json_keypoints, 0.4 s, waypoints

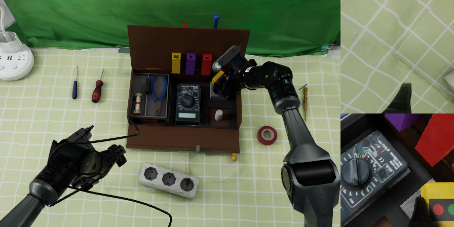R 556 -105 100, 37 45 -81, 78 -62 1, 40. L 259 186 126, 18 -14 -97, 61 -77 22, 72. Camera 11 9 1027, 42 3 -91, 7 -100 0
{"right": {"points": [511.7, -158.7, 197.5, 532.2, -86.3, 99.4, 579.0, -123.3, 100.0]}, "left": {"points": [238.0, 202.5, 242.7, 286.9, 151.2, 135.6, 231.4, 221.3, 115.8]}}

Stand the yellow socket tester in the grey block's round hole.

{"right": {"points": [511.2, -158.6, 192.8, 535.6, -89.8, 94.6, 573.6, -119.8, 94.9]}, "left": {"points": [211.6, 254.1, 257.7, 268.9, 208.3, 152.0, 236.3, 293.6, 137.8]}}
